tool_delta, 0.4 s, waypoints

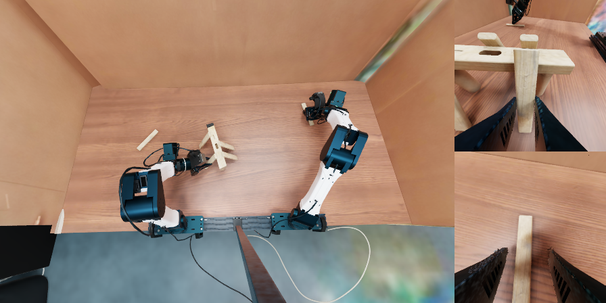R 426 888 535, -11 81 57, 98 -2 22, 56. L -106 845 244, 85 46 26, 29 0 -96, 23. Camera 917, -2 94 33, 100 2 0

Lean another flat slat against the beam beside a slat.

R486493505502497500501 L500500500500500500477
